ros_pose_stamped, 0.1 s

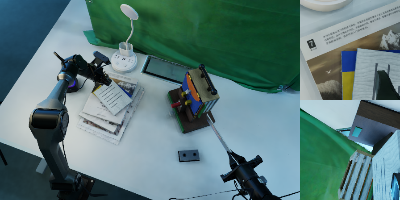R 292 -231 185, 68 49 -55, -70 66 -28, 4. L 451 346 109, 33 -31 -89, -36 -92 18, 21. Camera 31 -19 1020, 39 15 -91, 35 -94 0
right_pose: {position: {x: 0.2920, y: -0.2307, z: 0.1851}, orientation: {x: -0.408, y: 0.780, z: 0.067, w: 0.470}}
right_gripper: {position: 0.0038}
left_pose: {position: {x: 0.4512, y: 0.3458, z: 0.1091}, orientation: {x: 0.960, y: -0.161, z: 0.193, w: 0.127}}
left_gripper: {position: 0.0212}

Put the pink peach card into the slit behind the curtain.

right_pose: {position: {x: 0.3000, y: -0.2348, z: 0.1820}, orientation: {x: -0.338, y: 0.805, z: 0.133, w: 0.469}}
right_gripper: {position: 0.0000}
left_pose: {position: {x: 0.4509, y: 0.3586, z: 0.1001}, orientation: {x: 0.954, y: -0.196, z: 0.191, w: 0.123}}
left_gripper: {position: 0.0199}
